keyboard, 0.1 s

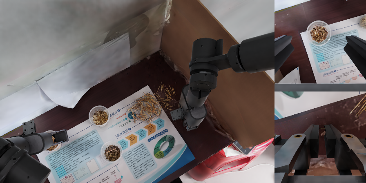R 156 938 245, 4 100 2, -28 0 96, 9. L -259 830 157, -7 97 25, 97 0 25, 76. Camera 972, 0 94 34, 100 0 0

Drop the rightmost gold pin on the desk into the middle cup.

R> a5 r4 s3 j1 x1 L> z2
